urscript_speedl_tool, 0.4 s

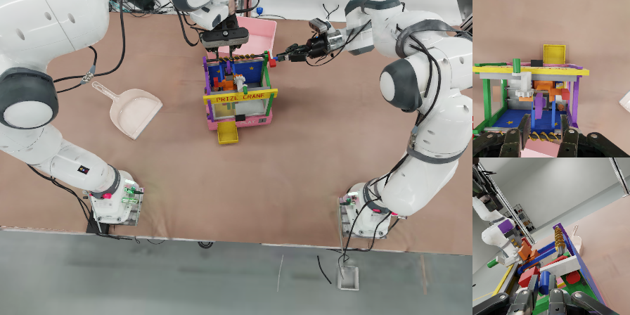R 178 807 689, -96 16 -21, -11 49 86, 14. L -37 665 580, 0 100 0, -99 0 -17, 36. Camera 1090, 1 95 32, 100 -1 0

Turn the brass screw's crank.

speedl(in_tool([-0.012, 0.027, 0.002, 0.00, 0.00, 0.00]), a=5) # right
rq_move(254) # right
speedl(in_tool([0.000, 0.000, 0.000, 0.00, 0.00, 0.00]), a=5) # left
rq_move(146) # left
